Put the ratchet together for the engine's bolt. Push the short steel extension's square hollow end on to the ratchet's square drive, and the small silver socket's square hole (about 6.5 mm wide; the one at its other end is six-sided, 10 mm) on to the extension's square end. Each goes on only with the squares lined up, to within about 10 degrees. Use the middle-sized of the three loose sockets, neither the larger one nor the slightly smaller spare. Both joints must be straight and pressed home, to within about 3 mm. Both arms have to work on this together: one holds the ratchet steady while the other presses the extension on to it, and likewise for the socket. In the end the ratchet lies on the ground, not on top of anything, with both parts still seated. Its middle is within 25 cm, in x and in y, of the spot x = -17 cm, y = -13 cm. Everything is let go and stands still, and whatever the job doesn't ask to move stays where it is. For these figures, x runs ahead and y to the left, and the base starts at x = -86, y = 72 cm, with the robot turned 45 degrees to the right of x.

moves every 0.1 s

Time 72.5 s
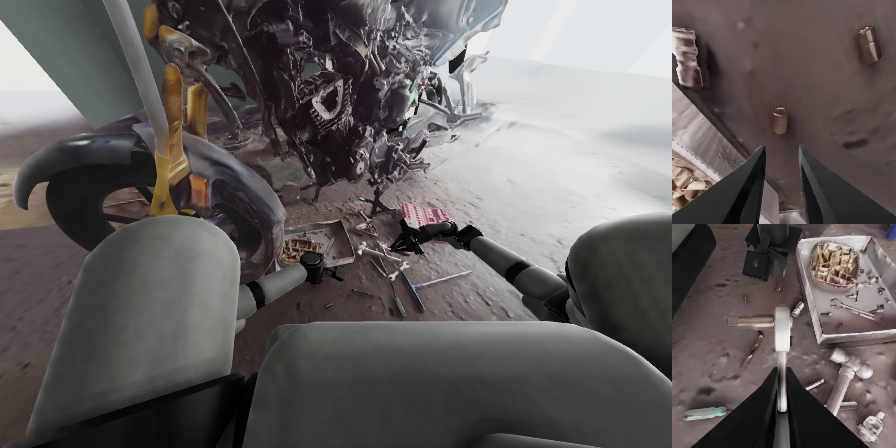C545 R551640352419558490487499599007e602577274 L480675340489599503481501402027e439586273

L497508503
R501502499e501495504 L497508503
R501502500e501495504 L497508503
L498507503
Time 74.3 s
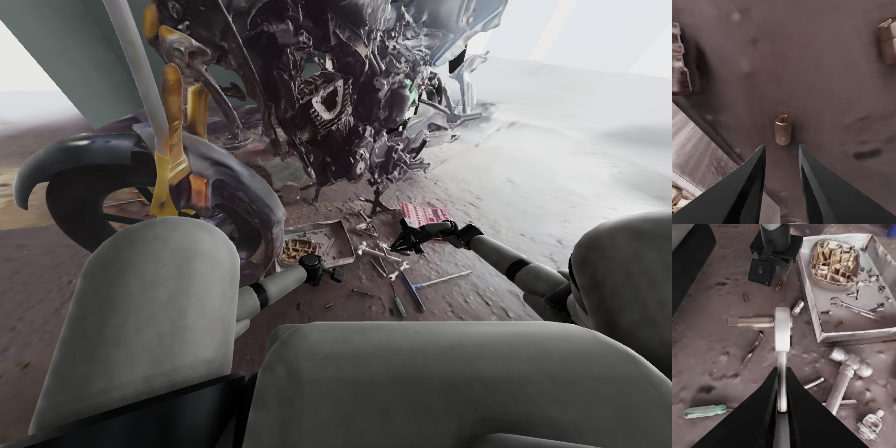C545 R552641353420559490487499599007e603576275 L479680341490599503481501402027e442588273

L502506500500502500500
L502505500
L502505500
L501506500
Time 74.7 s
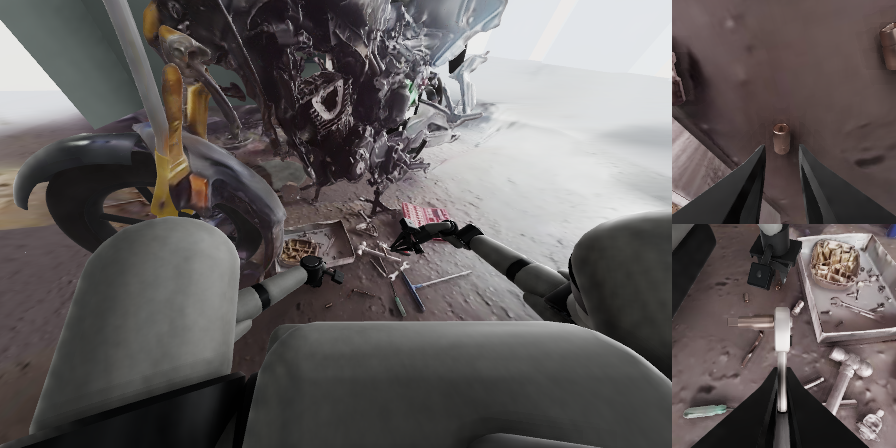C545 R552641353420559490487499599007e603576275 L480682341490599502480500402027e443588273

L501505500
L501505500
L500506501
L500505502
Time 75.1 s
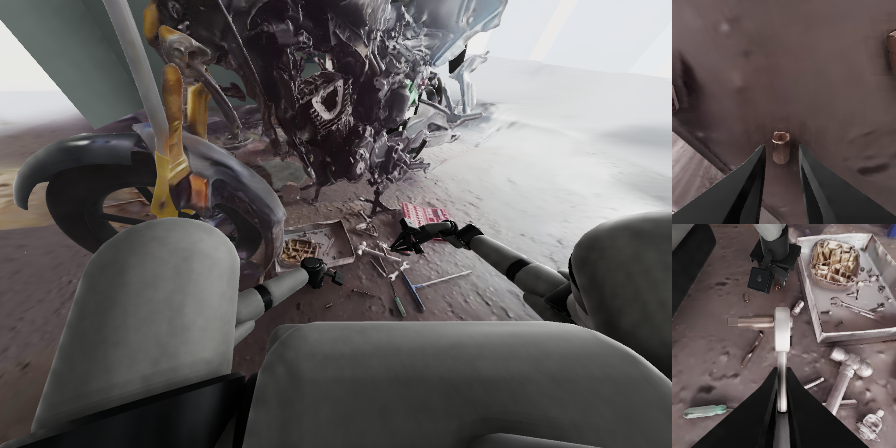C545 R552641353420559490487499599007e603576275 L480685340490599502480500402027e444589273

L500506501
L500506501
L500505501
L500503500
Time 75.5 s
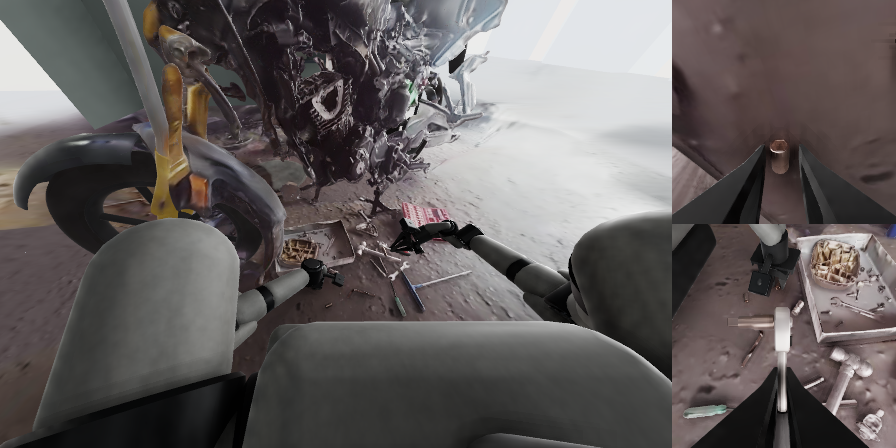C545 R552641353420559490487499599007e603576275 L480687340490599502480500402027e445590273

hold
L499499502
L499500502
hold
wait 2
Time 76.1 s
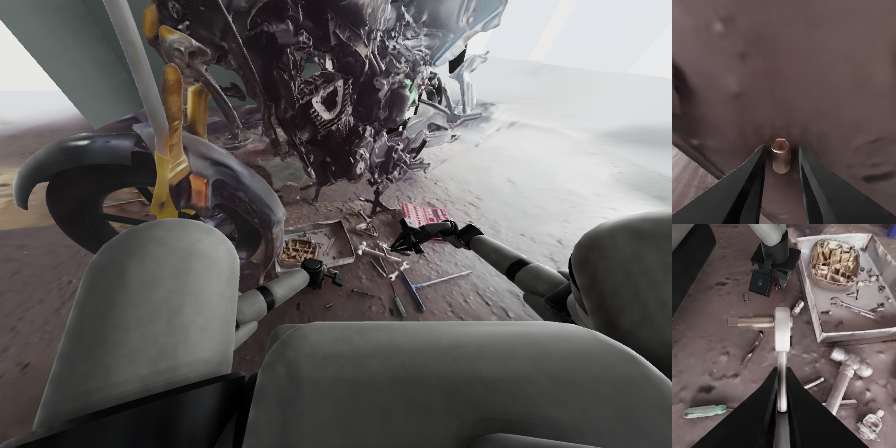C545 R552641353420559490487499599007e603576275 L480686340490599503480500402027e445590273

hold
L500500500500501500473
L500500500500501500473
L500500500500501500486
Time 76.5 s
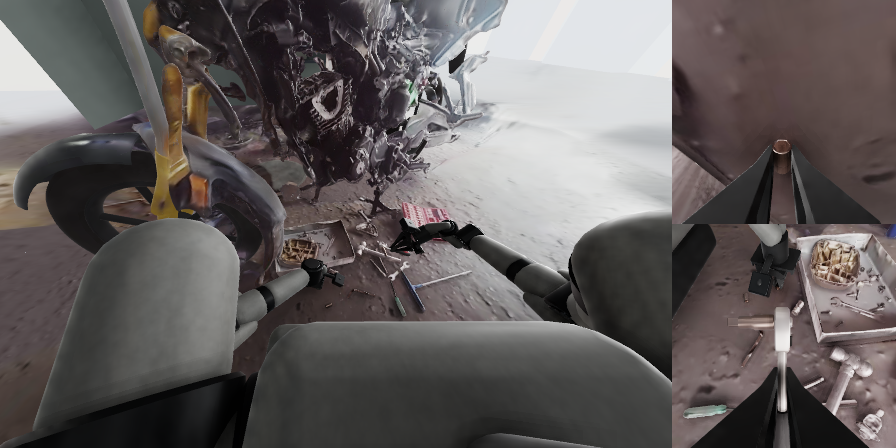C545 R552641353420559490487499599007e603576275 L481686340490599503479500402014e445590273

L500501500500500500487
L500501500500500500487
L500501500500500500487
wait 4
L500486500
L500471500
L501460501
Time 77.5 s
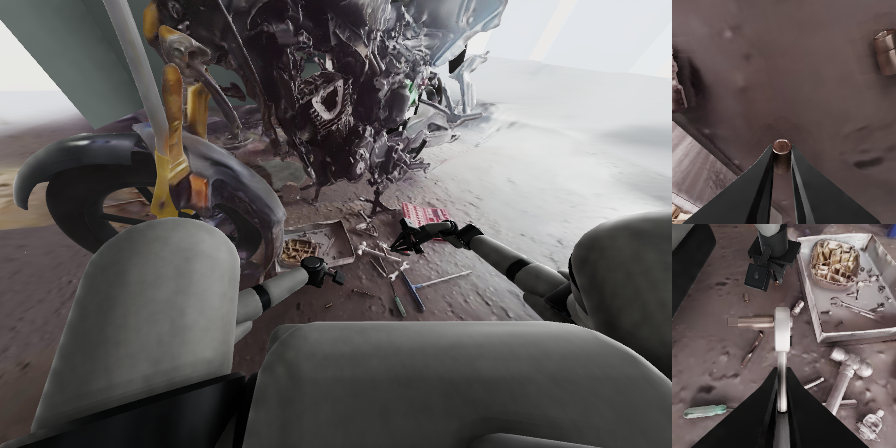C545 R552641353420559490487499599007e603576275 L481680341490599503478501402014e442588273

L499474502
L502479499503506496490
L507477495506511491490
L512473494509514489490
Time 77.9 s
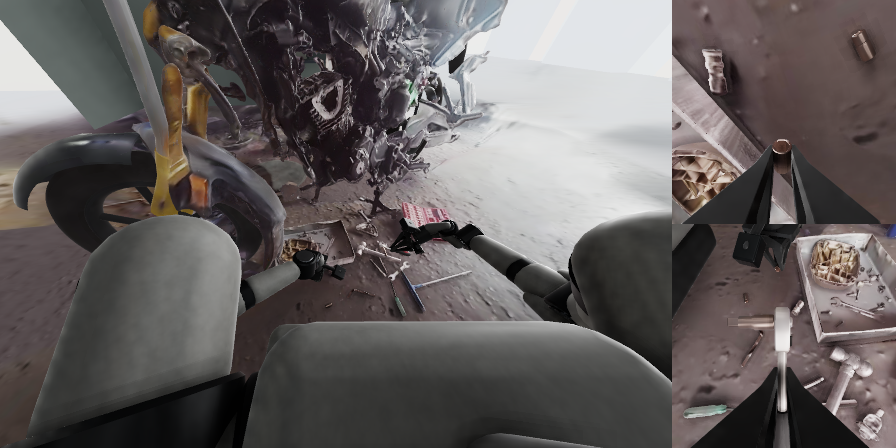C545 R552641353420559490487499599007e603576275 L483670342496599510471508405014e435583271

L513475493509513489490
R499501500 L518478491509513489490
R498501500 L521479492509513489490
R497501500 L525482491508514489490
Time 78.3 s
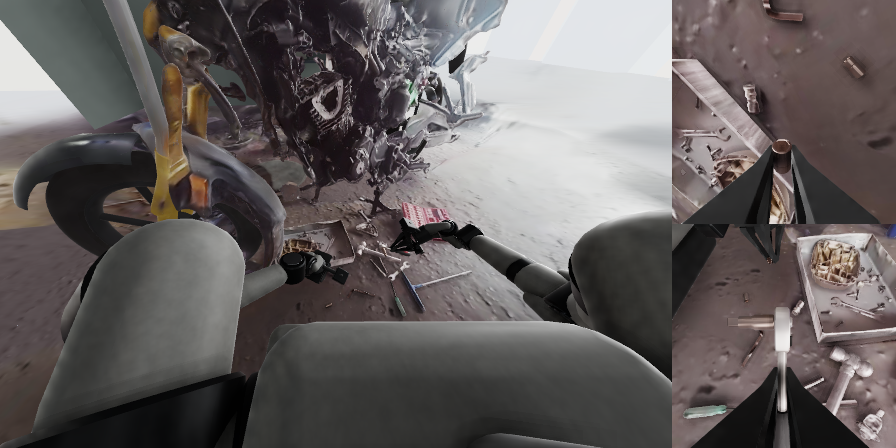C545 R552641353420559490487499599007e603576275 L491659339516596524454529416014e426578266

R496501500 L527484490508514489490
R497501500 L528485490509513489490
R496500500e500497503 L529486490509513489490
R496500501e500497503 L530486490509514489490
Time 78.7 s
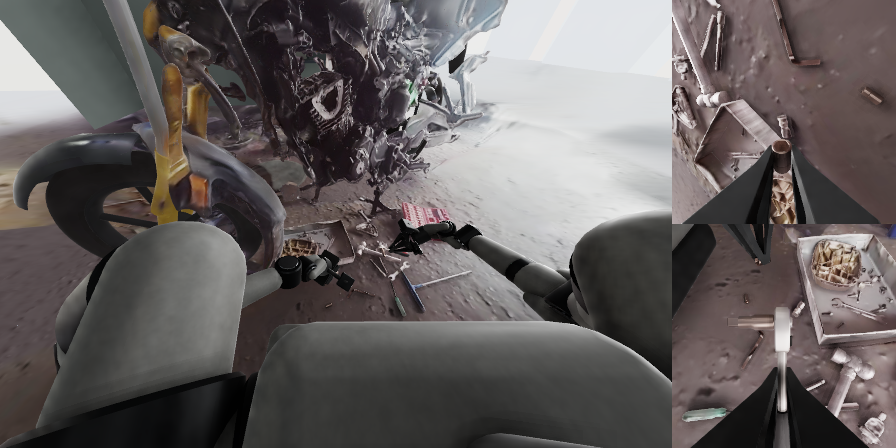C545 R550641352420559489486500599007e603576275 L502653337536588531445547430014e424576264

R497499502 L530486490509514489490
R498500502 L530485490509514489490
R497500501 L530486489509514489490
R497501501 L530486489509514489490
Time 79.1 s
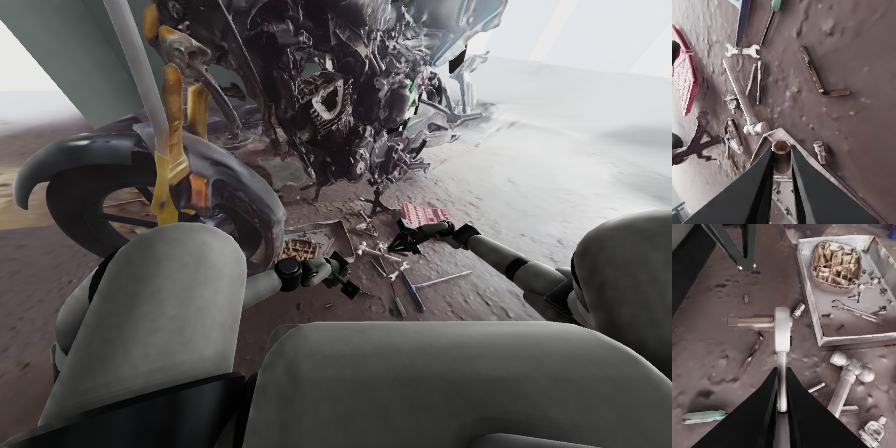C545 R550641352420559490487499599007e603575276 L513647333555577533441564450014e424576263

R497501501 L530486490509514489490
R496500501 L530486491509513489490
R495500501 L530486491509513489490
R495500500 L531486491509514489490
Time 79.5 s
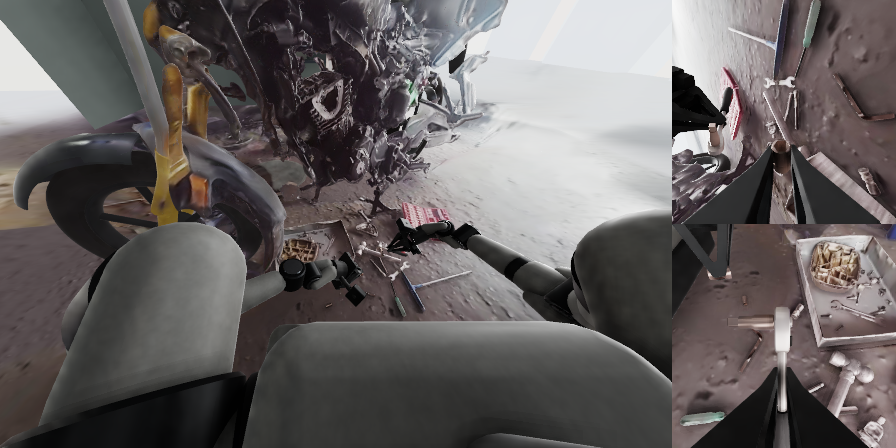C545 R549641353420559490487499599007e602575276 L525641330572563530444578470014e426579264

R495500500 L531486491509514489490
R495501500 L531485494510514489490
R495501500 L530485497509513490490
R497501501 L520490499506508493490
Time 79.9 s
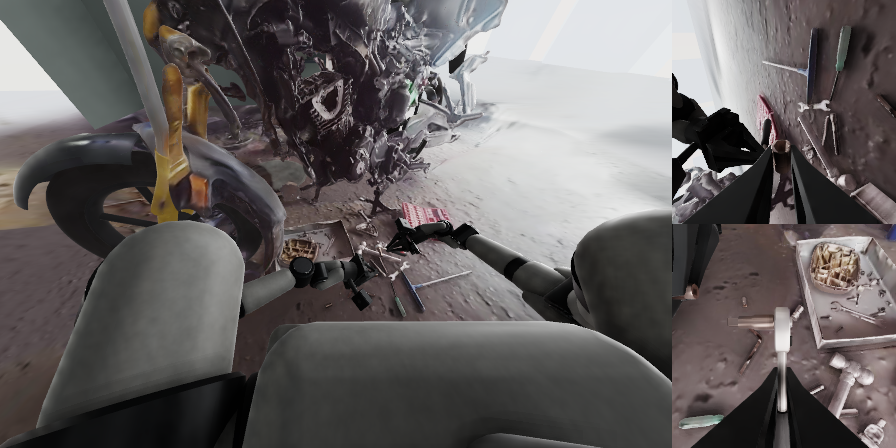C545 R548641353419558490487499599007e602575276 L536636327584549523452587490014e431582267

R497501500 L514494507503503497490
R498501501 L511497512
L511498514
L510496512
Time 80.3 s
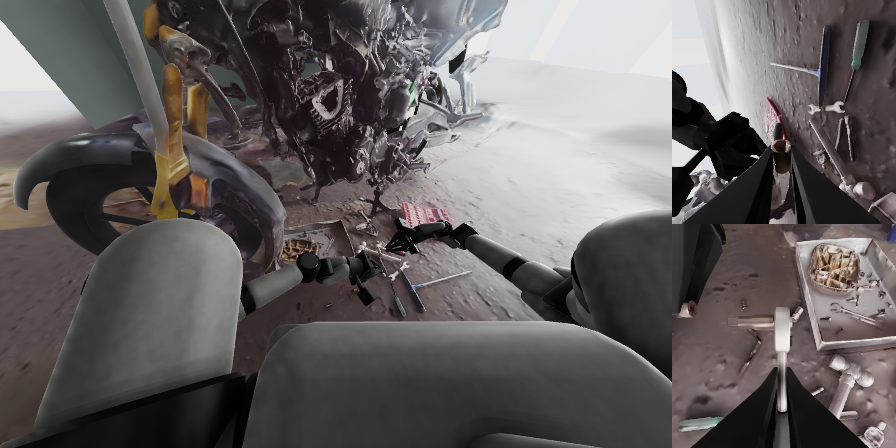C545 R547641353419558490487499599007e602575276 L540636330585547522453588492014e435584270

L507497510
L506498508
L505498508
L505498508
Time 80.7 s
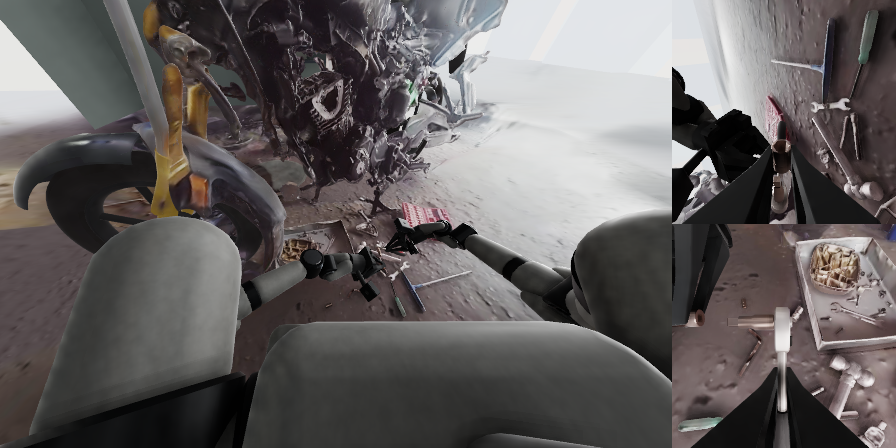C545 R547641353419558490487499599007e602575276 L542635333585547522453588492014e437585271

L506498508
L505499507
L503498504
L501499502
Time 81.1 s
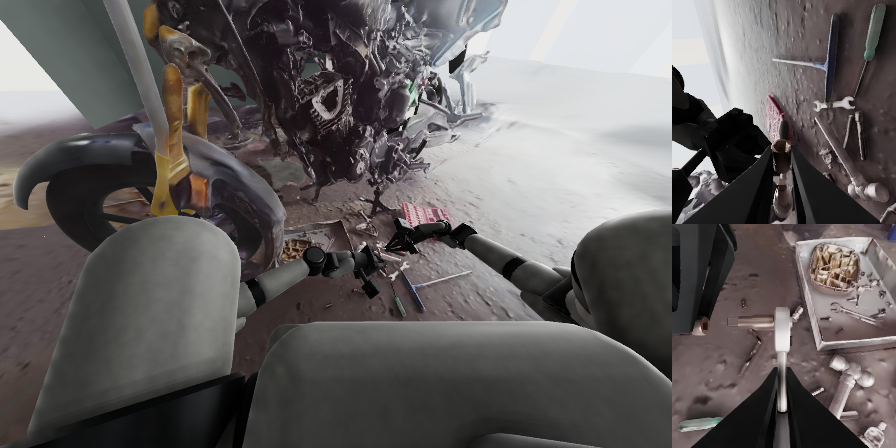C545 R547641353419558490487499599007e602575276 L543635335585547522453588492014e438586273

hold
hold
hold
hold
hold
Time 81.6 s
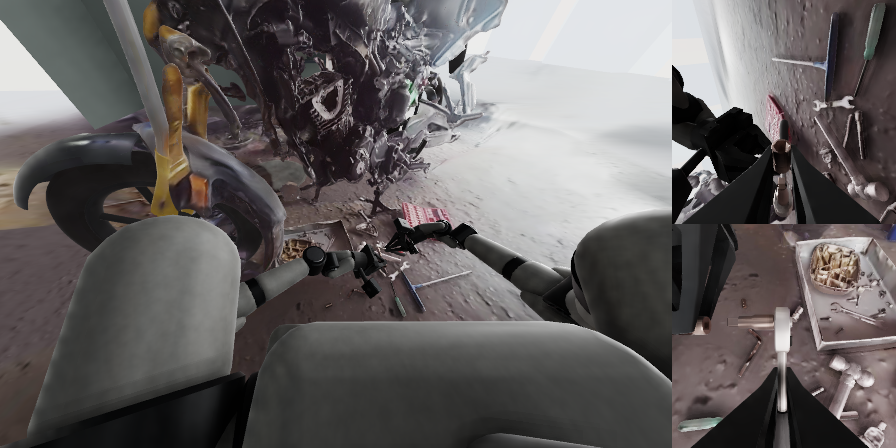C545 R547641353419558490487499599007e602575276 L543635335585548522453588492014e438586273

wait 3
L500500502
L499500503
L498500505
L498500504
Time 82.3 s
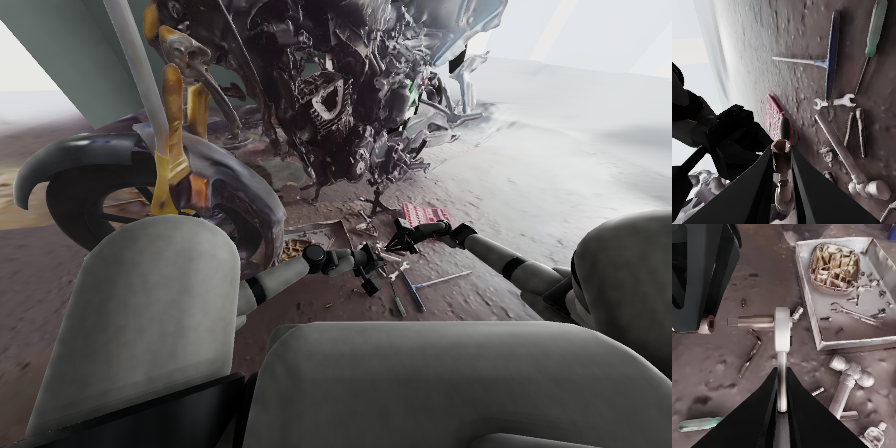C545 R547641353419558490487499599007e602575276 L543635336585547522453588492014e439585273

L499500504
L499500504
L499501505
L499501505
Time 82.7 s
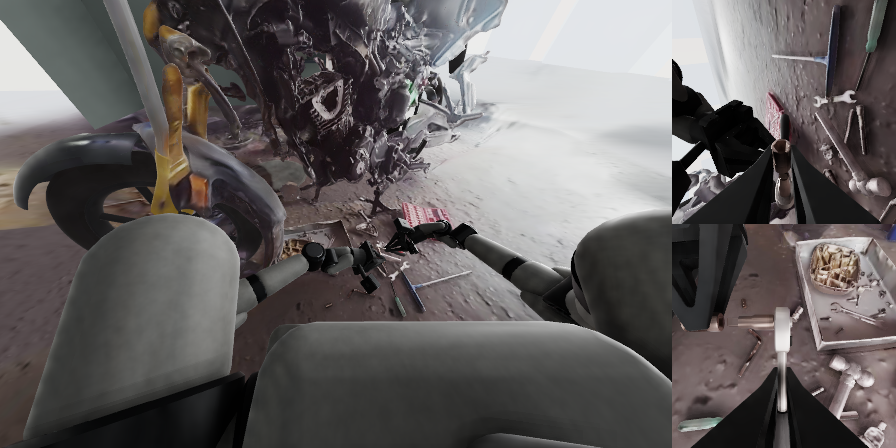C545 R547641353419558490487499599007e602575276 L542635338585548522453588492014e439585274

L499500504
L500500504
L499501504
L499501504
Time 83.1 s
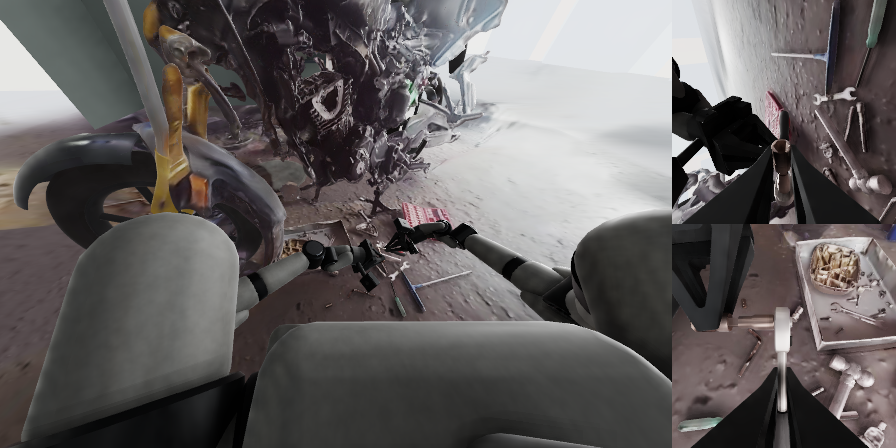C545 R547641353419558490487499599007e602575276 L542635339585548522452588492014e440585275

L500500503
L500500502
hold
hold
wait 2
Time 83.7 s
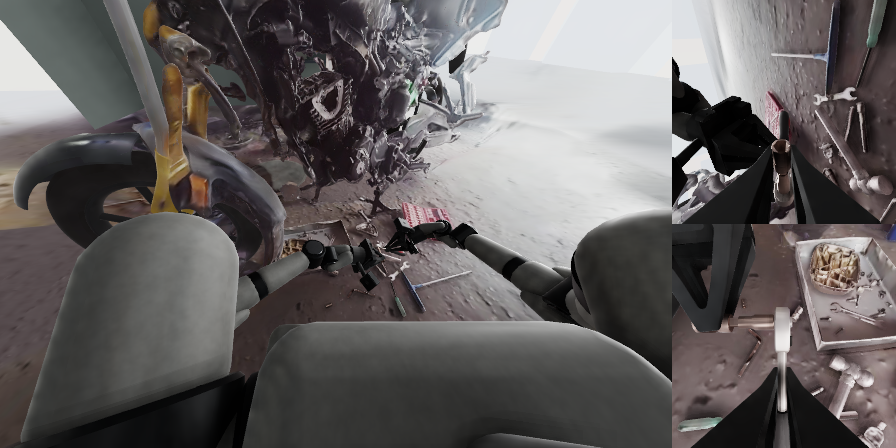C545 R547641353419558490487499599007e602575276 L542635340585548522453588492014e440585275

hold
hold
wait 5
L500501502
L499500504
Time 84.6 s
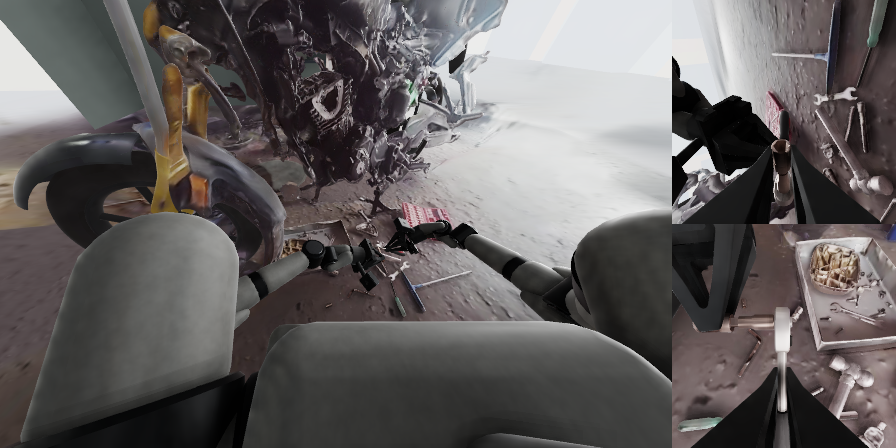C545 R547641353419558490487499599007e602575276 L542635340585548521453588492014e440585275

L499500505
L500500506
L500500506
L501500504
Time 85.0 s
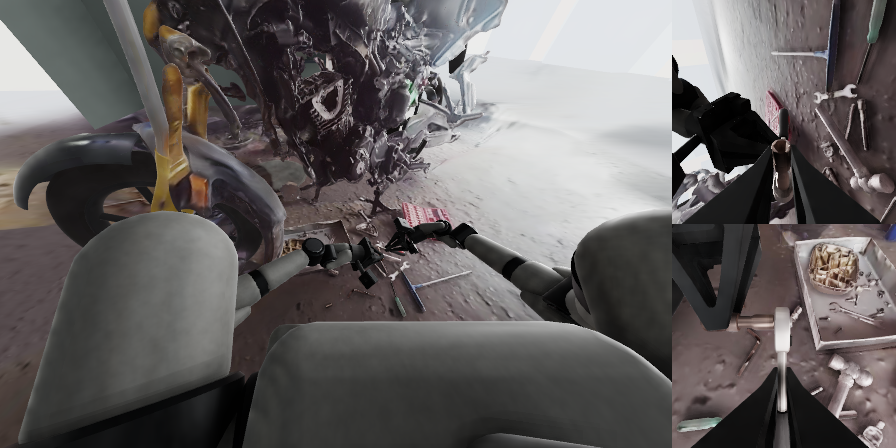C545 R547641353419558491488499599007e602575276 L542635341585548521453588492014e441585276

L500500505
L500500507
L499500508
R499501498 L499500509
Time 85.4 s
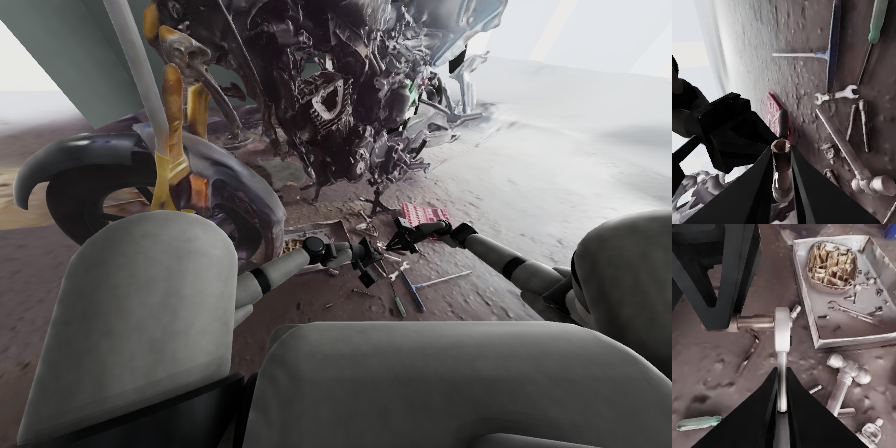C545 R548641354420559491489499599007e602575276 L542635342586547520453588492014e442585277

R499501497 L498500508
R499501497 L498500507
R498501497 L498499507
R498501497 L498500507
R498501497 L498500507
R498501497 L497500507
R498501496 L497500507
R498501496 L498499507
R498501496 L497500507501498500517
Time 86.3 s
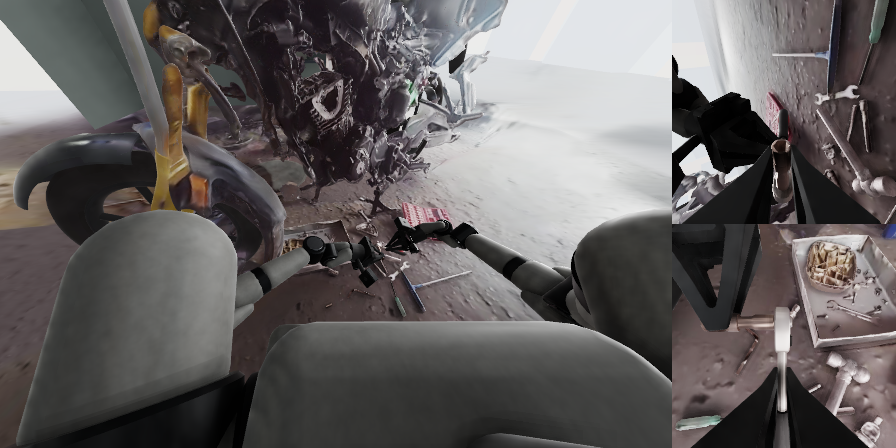C545 R548641354420559492489499599007e602575276 L542635342586547520453588492014e442585277

R498500497 L497500507501498500517
R498500497 L498500507501498500515
hold
L502502497
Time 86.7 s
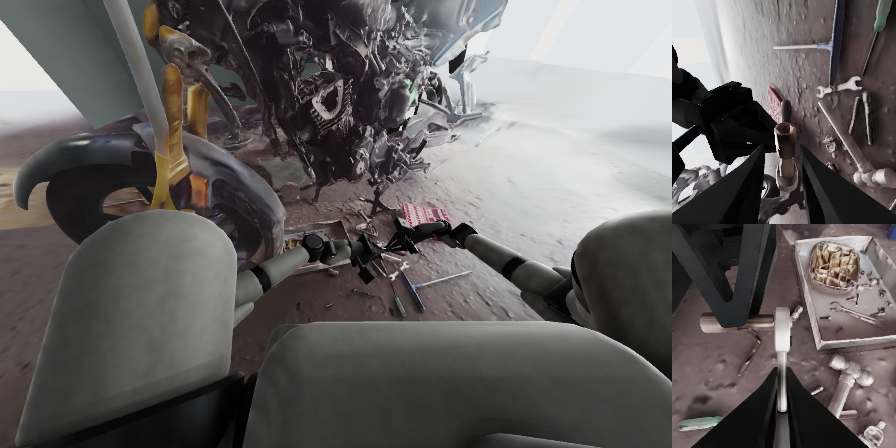C545 R547641353420559490487499599007e602575276 L541634345586547522454588492029e441584277

L501502498
L500502498
L500501499
hold
L487495495
L474489492
L464487492
L475494496
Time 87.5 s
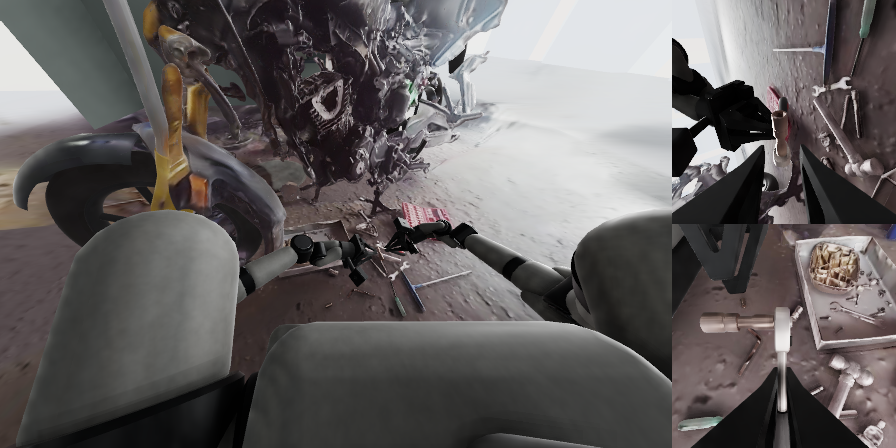C545 R547641353420559490487499599007e602575276 L533631342585547522453588492029e434581275

L474495497499498501500
L470493495497497500500
L470495496497497500500
L474500499494492502500
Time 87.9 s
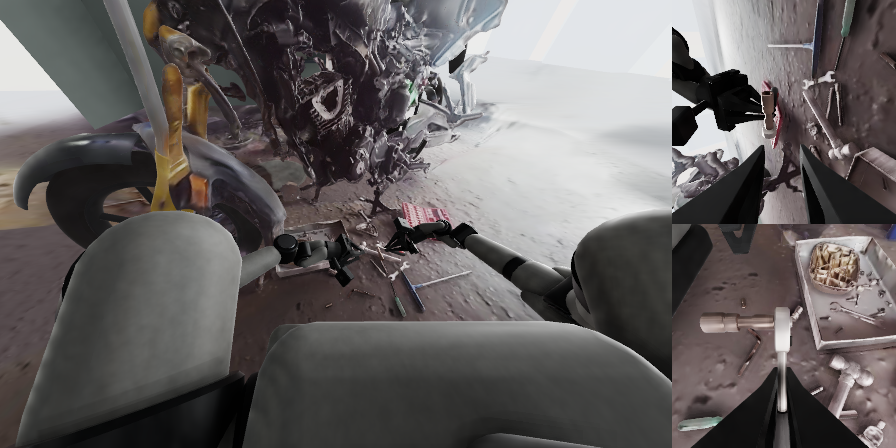C545 R547641353420559490487499599007e602575276 L522629340584549524453587486029e427575271

L481499497490487501500
R497506498499502498494 L481501496488485501500
R494510497499504496494 L478507494487485502500
R493514496499506494494 L478508493487485502500
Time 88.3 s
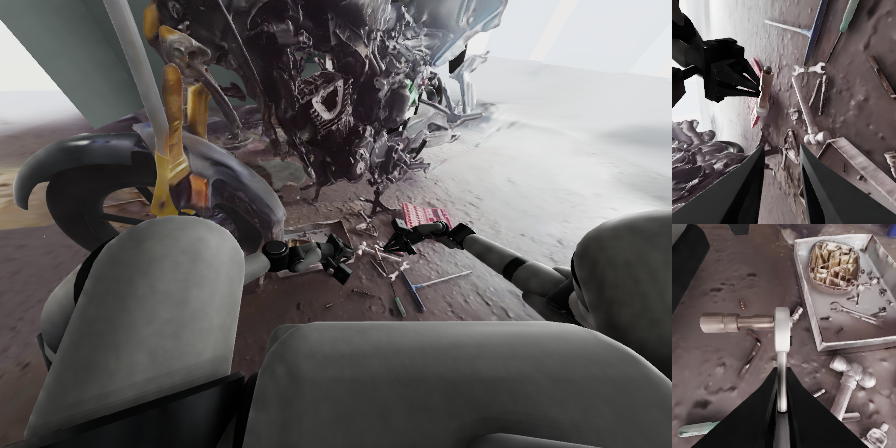C545 R545642352421560492490500599007e603575275 L515629340578554533458583464029e421571266

R494515496499507493494 L480506494487486502500
R496516496499507493494 L479508494487486502500
R496515497499506494494 L480508495488485502500
R496515497499506494494 L480508494487485502500
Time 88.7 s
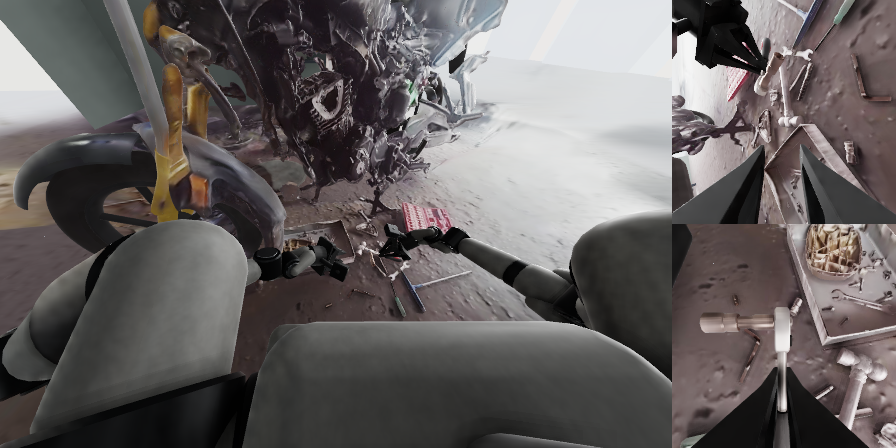C545 R542646350425566497498502600007e604575273 L507631339568561539467574442029e417566262

R495515497500507493494 L481507494487486501500
R495514496500506493494 L480506495487486501500
R495514496500506494494 L480507494487485501500
R496515497500506493494 L481507493487485502500
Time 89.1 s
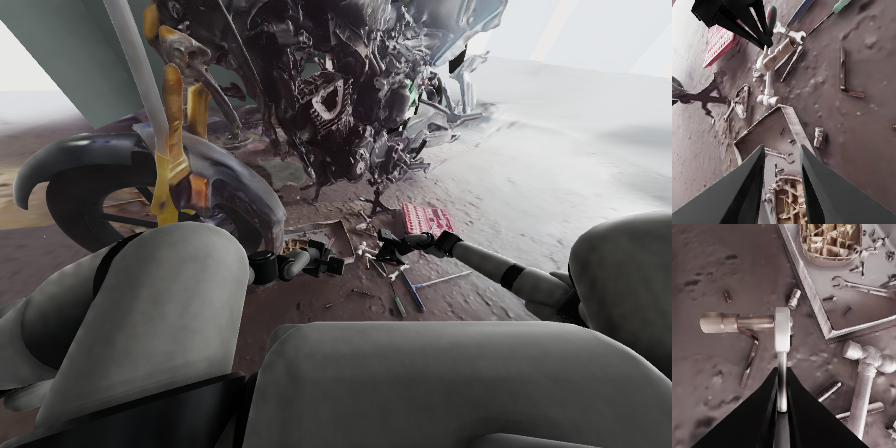C545 R539651349430571502506503600007e604575272 L499633338559569542481562424029e415562260

R496515496499506493494 L481507493487486502500
R495514496499506494494 L482506494487486501500
R495513498500507494494 L481506495488485501500
R493514498500506494494 L481505496488485501500
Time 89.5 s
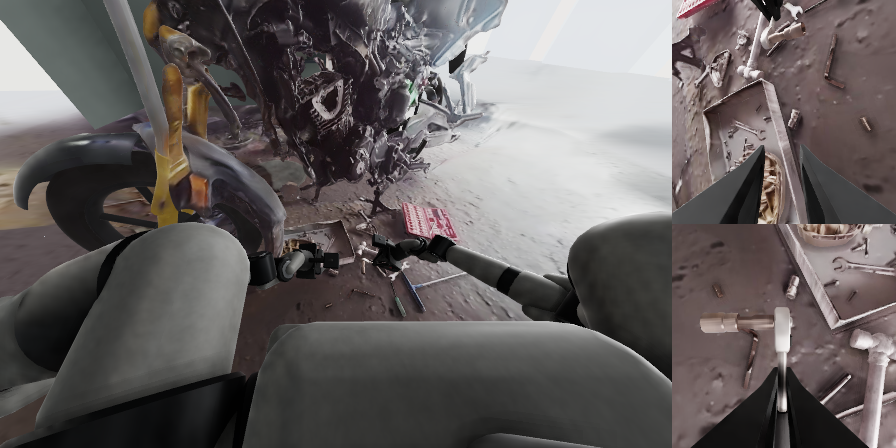C545 R537655347435576506514504599007e604576272 L493636336550577541495549413029e413559259

R492514497500506494494 L481504496488486501500e498487505
R493513498500506494494 L481503498488486501500e499486507
R493513498500506494494 L479501502489485502500
R493513499500506493494 L477503503489484503500
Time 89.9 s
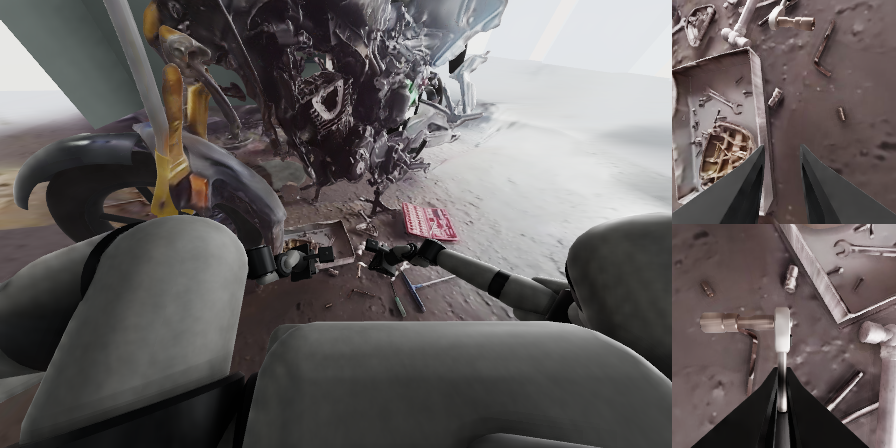C545 R534661345442581510523504597007e602579272 L484638333540585534516530406029e413555261

R493514498501506493494 L479504500489485502500
R492513499501505494494 L481503499489485501500
R493513498500506494494 L481502500490485501500
R494514499500506494494 L480503500489485501500e501495507
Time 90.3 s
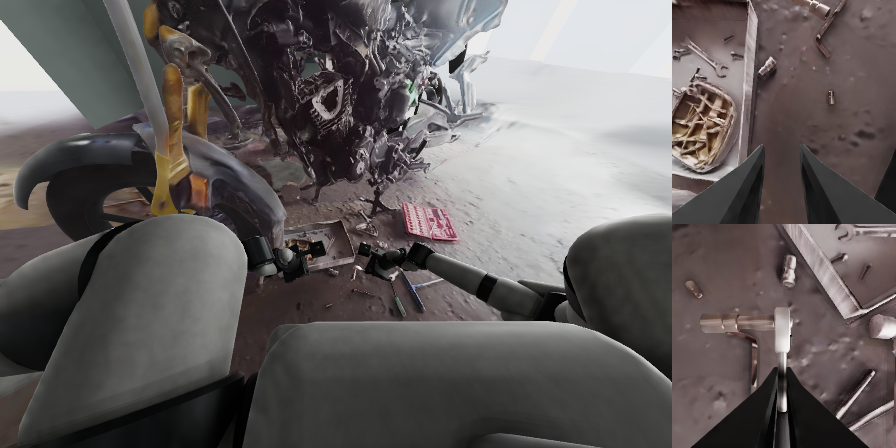C545 R531665344449585514530503595007e598582272 L476641331531591526536514408029e413554262

R494514499500506494494 L480504500489485501500e502496508
R494515499500506494494 L480503502489485502500
R495516499500506493494 L482503500489485501500
R496516499500506493494 L489501503494491501500
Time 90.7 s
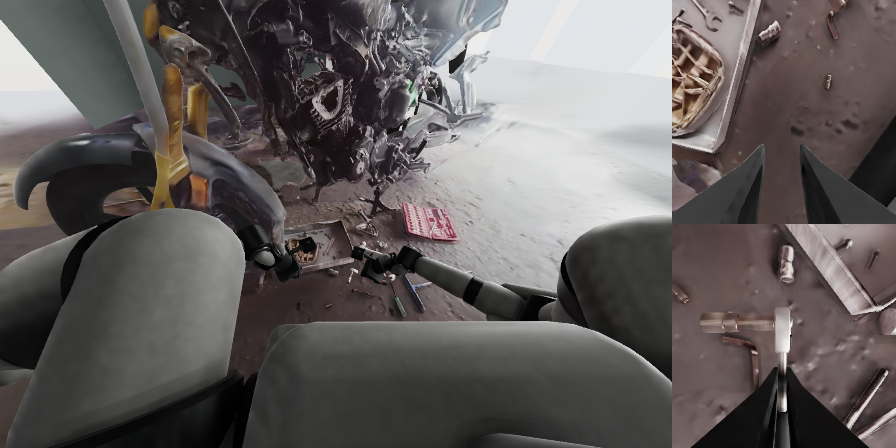C545 R528670343456588517538501593007e594585273 L469643330525595517554501416029e414554264

R495515499500506493494 L496499504499497501500
R495516500500505495494 L501499503
R495516500500503496494 L500499503
R497514500500502497494 L500499502
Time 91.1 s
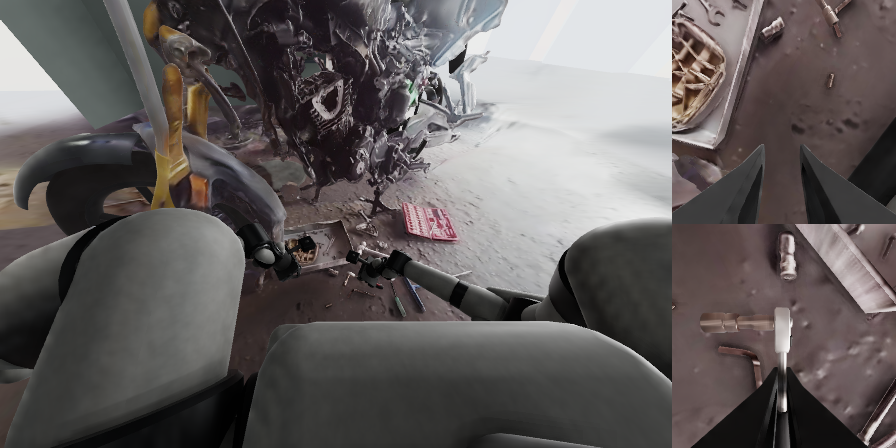C545 R525675343460590518542501591007e589589273 L468643330524596517555501416029e414554264

R499511501 L500499502
R499509502 L500499502
R500510501
R499509502
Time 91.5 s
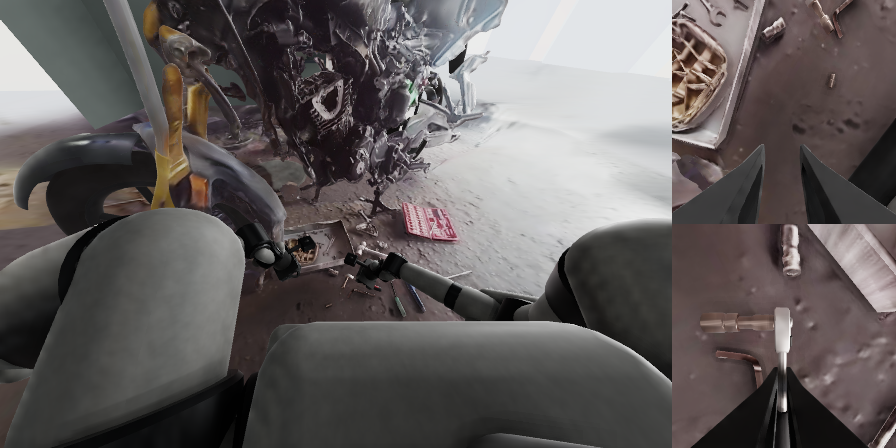C545 R524679342461591517543501590007e586590273 L468642331524596517555501416029e414554264

R498508502
R498507502
R500505502
R501503502 Le500496502
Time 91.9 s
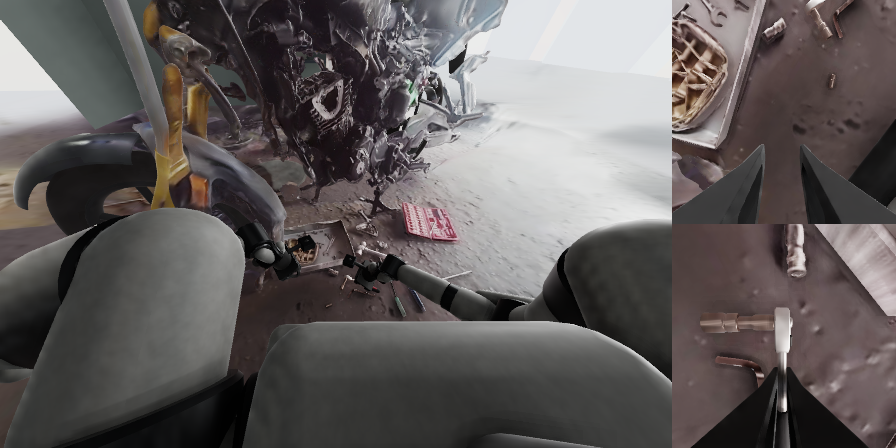C545 R522680342461591517543501590007e585591273 L468642331524596517555501416029e414554264

R502502503 Le500496502
R502501503
R502501503 L501502500
R501501502 L501502499
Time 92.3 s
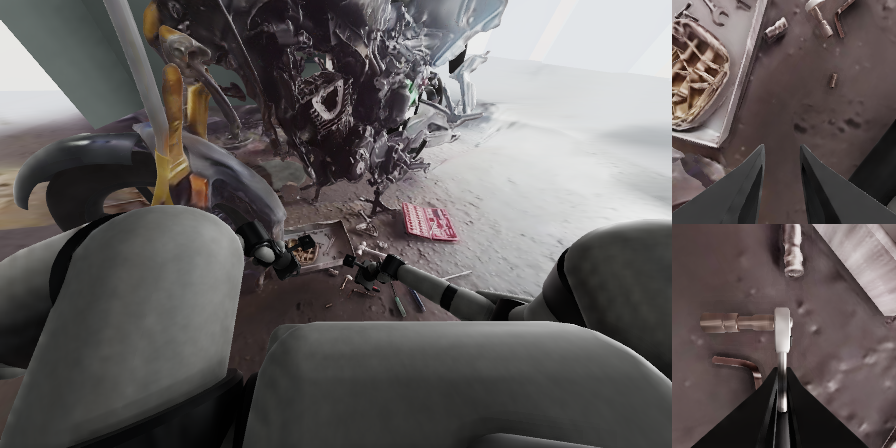C545 R523680342462591518543500590007e585591273 L468642331524596517555501417029e414553265

R501501501 L501502499
hold
hold
hold
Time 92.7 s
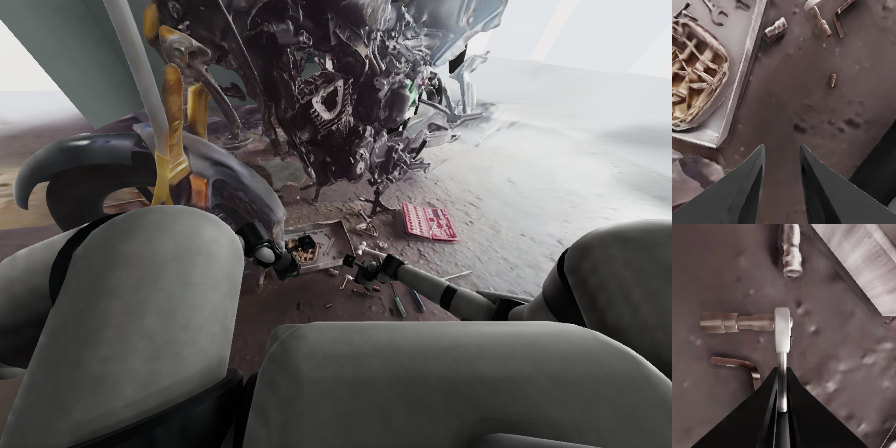C545 R523680343462591518543500590007e585591273 L468642331524596517555501417029e414553265

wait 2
R501503500
R501506500
R500507499
R497506499
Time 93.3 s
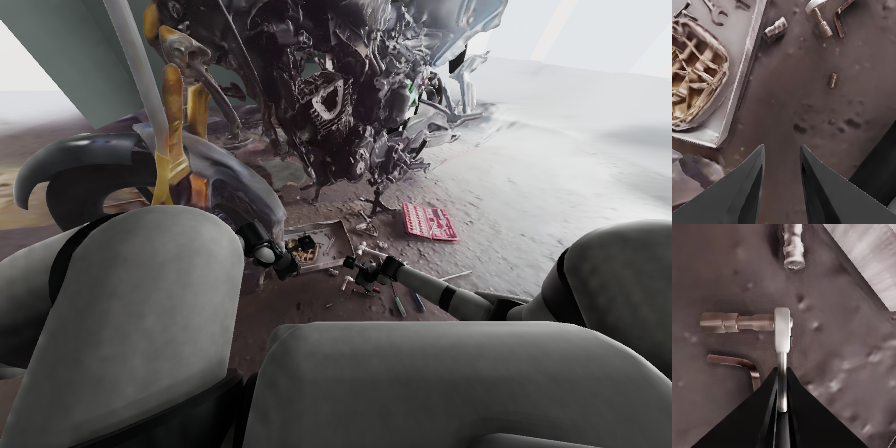C545 R523683342463591518543500590007e584592273 L468642331524596517555501417029e414553265

R498505501
R498505501
R499506501
R499506501
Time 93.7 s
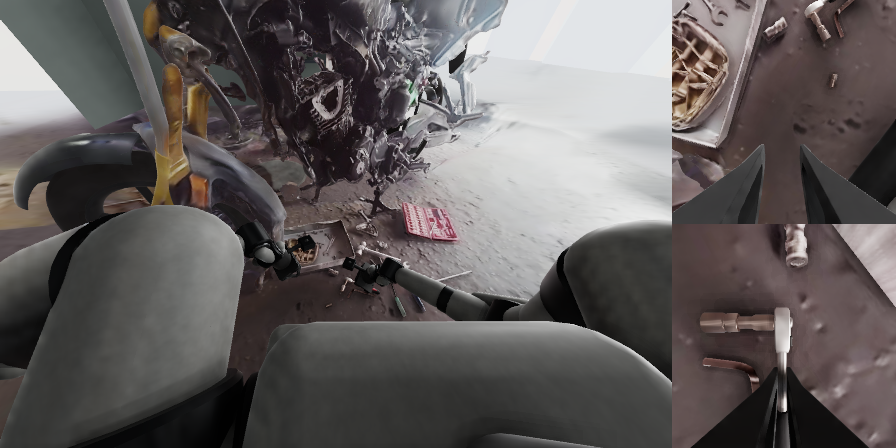C545 R523685342463591518543500590007e583592274 L468642331524596517555501417029e414553265

R499506501
R499505501
R500500500
R500500500
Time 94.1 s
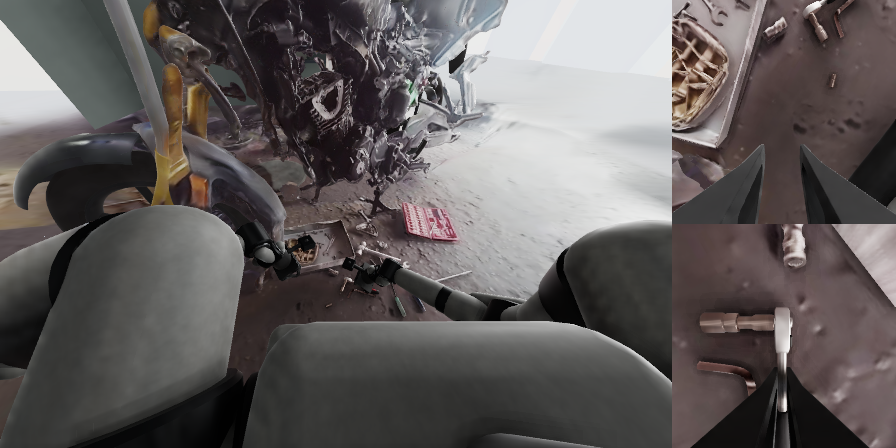C545 R523686343463591518543499590007e582593274 L468642331524596517555501417029e414553265

hold
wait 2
R500501500500500500516
R500501500500500500516
R500500500500500500513
